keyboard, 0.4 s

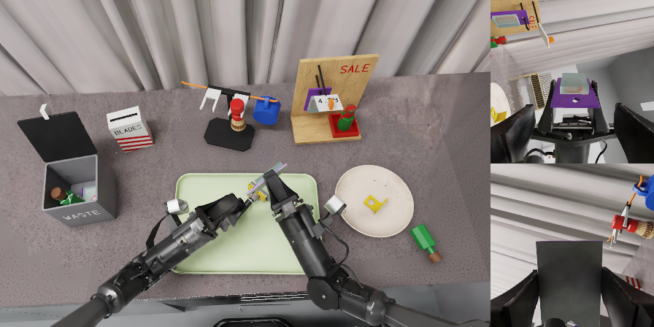R 42 609 279, -44 -22 87, 9 95 29, 56. L -30 631 234, 81 -25 52, -10 -95 -30, 77. Camera 848, -2 89 46, 100 2 0

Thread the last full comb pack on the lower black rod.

R> x11 L> d18 r5 w16 k1 q1
